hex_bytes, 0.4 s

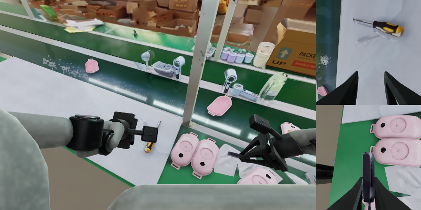R 256 445 216, -67 74 9, 38 24 89, 14. L -91 448 315, 20 82 54, -15 57 -81, 34. Base. Camera 630, 0 71 70, 100 0 0

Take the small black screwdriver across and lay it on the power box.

6037CC65D73780C89AFFF7FB7E980580E8038059B98008007FD
